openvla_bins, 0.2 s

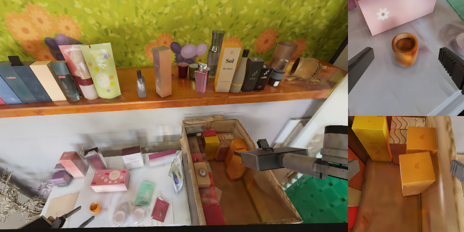R 292 142 594, -9 10 99, 99 -9 10, 92. L -341 373 571, 37 -4 93, 89 30 -34, 66. Base. Head 0 41. Camera 724, 0 -75 -67

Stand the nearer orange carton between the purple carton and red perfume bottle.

129 128 136 129 134 125 254 128 128 128 128 128 128 185 128 128 128 128 128
